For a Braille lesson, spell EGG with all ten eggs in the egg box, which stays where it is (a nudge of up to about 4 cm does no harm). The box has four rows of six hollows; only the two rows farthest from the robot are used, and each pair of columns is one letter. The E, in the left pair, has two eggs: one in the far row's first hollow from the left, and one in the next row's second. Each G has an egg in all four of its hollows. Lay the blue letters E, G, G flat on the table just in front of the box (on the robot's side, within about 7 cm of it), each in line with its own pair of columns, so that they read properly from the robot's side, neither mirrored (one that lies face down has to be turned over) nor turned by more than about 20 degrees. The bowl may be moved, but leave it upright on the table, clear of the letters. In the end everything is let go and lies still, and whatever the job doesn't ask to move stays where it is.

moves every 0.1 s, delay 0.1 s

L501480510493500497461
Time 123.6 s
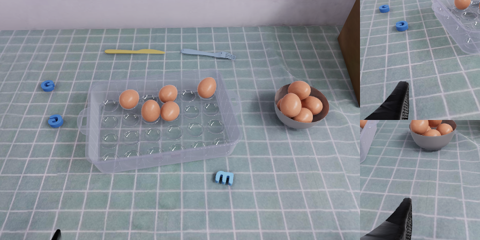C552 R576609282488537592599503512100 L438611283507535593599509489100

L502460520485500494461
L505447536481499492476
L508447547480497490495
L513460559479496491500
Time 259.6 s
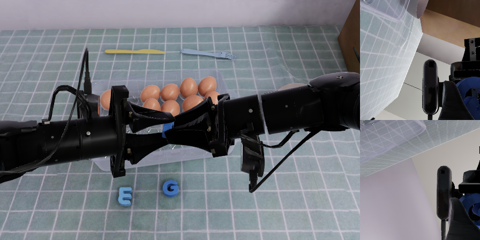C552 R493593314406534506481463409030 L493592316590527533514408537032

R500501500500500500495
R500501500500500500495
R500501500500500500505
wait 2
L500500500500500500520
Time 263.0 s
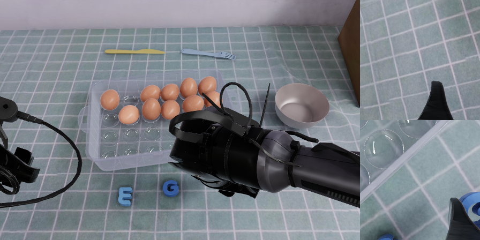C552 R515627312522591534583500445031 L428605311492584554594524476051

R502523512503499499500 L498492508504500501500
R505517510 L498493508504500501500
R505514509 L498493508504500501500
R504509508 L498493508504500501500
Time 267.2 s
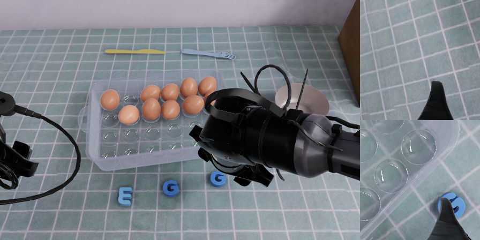C552 R525617315508595531573516433045 L427603313492582557594525477051

R544464505505526543500
R540463506511527540500
R539461508515529538500
R523472506512519525500
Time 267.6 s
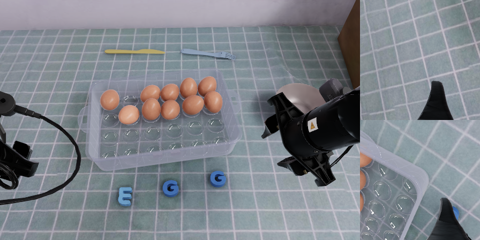C552 R542607316479588543533548418045 L427603313492582557594525477051

R508482505508509513500
R498490503504502505500
R496494502502500503500
R497494501502500503500
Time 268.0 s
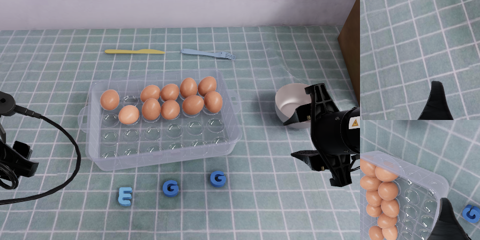C552 R544604317474583549522555419045 L427603313492582557594525477051

R497494501
R497494501
R497495501
R497494501
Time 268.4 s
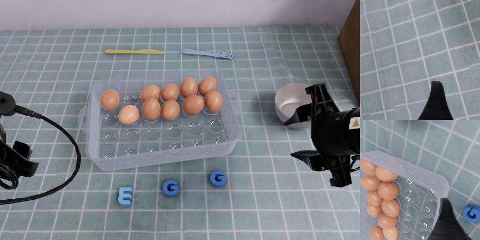C552 R544604317474583549521555419045 L427603313492582557594525477051

R497494501
R497494501
R497494501
R497494501
R497495501
R498497501
R499498501
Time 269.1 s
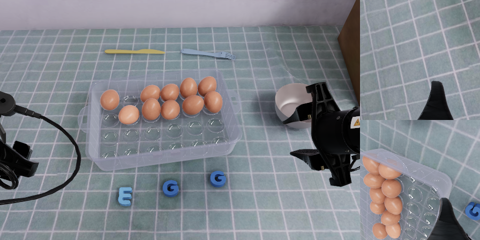C552 R544603317473582550520556420045 L427603313492582557594525477051

hold
hold
hold
hold
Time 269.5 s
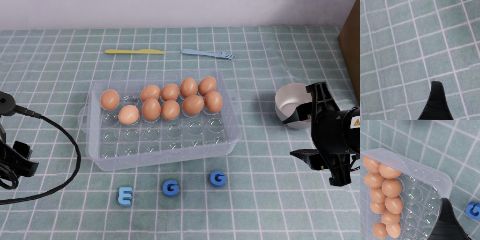C552 R544603317473582550520556420045 L427603313492582557594525477051

hold
hold
hold
hold
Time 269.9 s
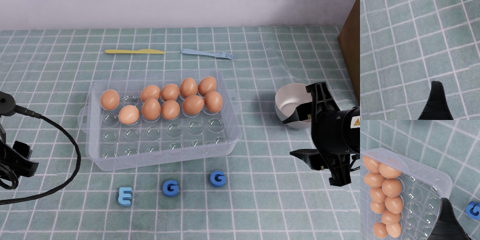C552 R544603317473582550520556420045 L427603313492582557594525477051

hold
hold
hold
hold
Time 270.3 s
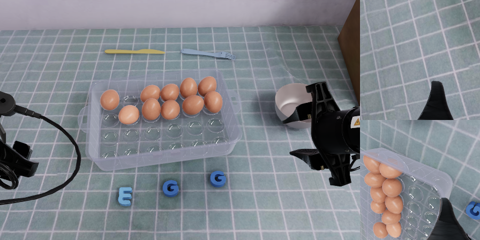C552 R544603317473582550520556420045 L427603313492582557594525477051

hold
hold
hold
hold
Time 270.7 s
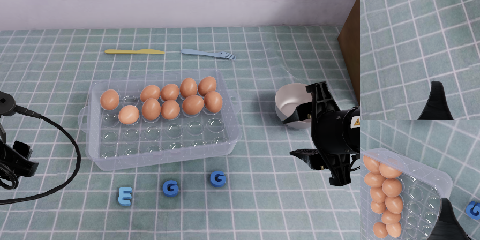C552 R544603317473582551520556420045 L427603313492582557594525477051

done
